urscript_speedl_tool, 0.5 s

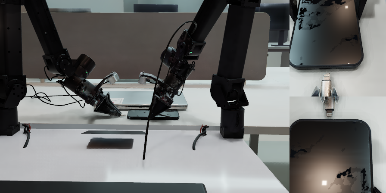R 22 278 1054, -58 82 0, 2 1 100, 81. L -88 280 1056, 81 59 -4, -3 -2 -100, 9. Camera 292, 0 21 98, 100 0 0

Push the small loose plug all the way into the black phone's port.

speedl(in_tool([0.001, 0.000, 0.000, 0.01, 0.00, 0.00]), a=5) # right
rq_move(64) # right
speedl(in_tool([0.000, 0.002, 0.002, 0.02, 0.00, -0.02]), a=5) # left
rq_move(255) # left
